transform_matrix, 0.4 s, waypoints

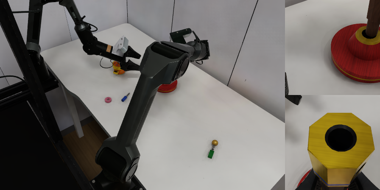R 446 -20 148, 11 78 -62, 99 -14 0, 22. L 380 95 97, 74 -53 -41, -58 -81 0, 83. Camera -134 -582 702, 45 57 -69, 78 -62 0
right matrix: 0.089 0.990 0.105 0.446 0.613 -0.138 0.778 -0.020 0.785 -0.005 -0.619 0.148; gripper: 0.022
left matrix: 0.334 -0.585 0.739 0.380 -0.236 -0.811 -0.535 0.095 0.912 0.004 -0.409 0.097; gripper: 0.083

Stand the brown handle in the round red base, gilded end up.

right matrix: 0.086 0.991 0.107 0.446 0.608 -0.137 0.782 -0.020 0.789 -0.002 -0.614 0.142; gripper: 0.012
left matrix: 0.333 -0.584 0.740 0.380 -0.234 -0.812 -0.535 0.095 0.913 0.005 -0.408 0.097; gripper: 0.084
